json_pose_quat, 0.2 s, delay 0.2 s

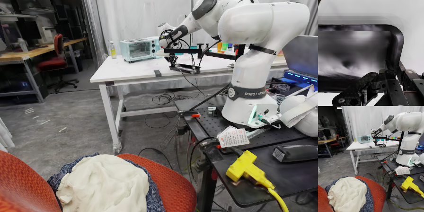R 832 52 66, 22 -30 -93, 78 62 -1, 13. Camera -476 411 408, 87 -14 -48, -19 -98 -5
{"arm": {"position": [0.832, 0.052, 0.066], "rotation": [0.167, 0.427, 0.884, -0.088], "gripper": 0.013}}

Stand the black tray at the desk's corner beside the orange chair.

{"arm": {"position": [0.831, 0.053, 0.064], "rotation": [0.162, 0.428, 0.885, -0.085], "gripper": 0.000}}
